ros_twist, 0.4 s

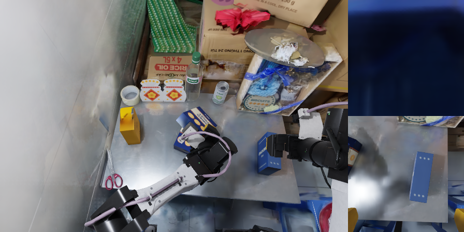R 272 -275 317, 50 -1 -86, 1 -100 2, 94. L 363 -38 172, 87 3 -49, 41 -58 70, 43. Camera 53 52 866, 47 3 -88, 5 -100 -1

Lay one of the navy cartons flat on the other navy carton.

right_twist: {linear: {x: 0.000, y: 0.000, z: 0.000}, angular: {x: 0.00, y: 0.00, z: 0.00}}
right_gripper: {position: 0.094}
left_twist: {linear: {x: -0.007, y: -0.023, z: -0.058}, angular: {x: -0.54, y: -0.57, z: 0.31}}
left_gripper: {position: 0.033}
